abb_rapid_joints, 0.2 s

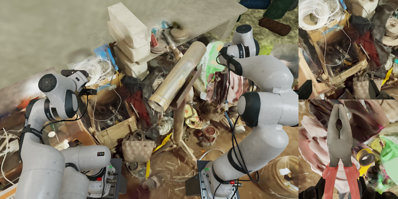R joints 20 7 -28 -111 -18 126 -112, 617 -506 329, 14 -32 -94, 92 40 0, 57. L joints 7 -63 4 -163 -2 127 11, 348 416 393, 46 -2 -89, -2 -100 1, 89. Camera -163 50 1195, 51 1 -86, 2 -100 0
T_ROB_R: MoveAbsJ [19.8,6.7,-27.7,-110.9,-18.1,126.3,-112.2], vmax, fine, tool0;
T_ROB_R: g_MoveTo 56.7;
T_ROB_L: MoveAbsJ [7.0,-62.9,4.3,-163.3,-2.0,127.0,11.2], vmax, fine, tool0;
T_ROB_L: g_MoveTo 89.2;

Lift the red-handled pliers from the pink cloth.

T_ROB_R: MoveAbsJ [20.2,5.2,-27.3,-103.4,-17.8,116.4,-110.4], vmax, fine, tool0;
T_ROB_R: g_MoveTo 16.6;
